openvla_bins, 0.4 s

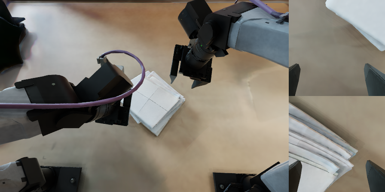R 131 -49 518, -7 22 97, 97 22 2, 71. L -92 58 480, 15 -1 99, 98 12 -15, 70. Camera 547, -3 -42 -91

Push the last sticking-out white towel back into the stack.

135 154 112 155 104 82 207 110 99 139 101 107 81 206
